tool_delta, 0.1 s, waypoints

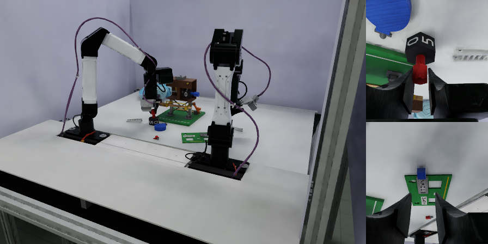R 161 441 1166, 0 100 1, 5 1 -100, 36. L -140 455 1317, 3 100 2, -100 3 3, 20. Camera 513, 0 36 93, 100 0 0

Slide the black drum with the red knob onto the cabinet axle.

R500500500500500501501 L508509500497502504526
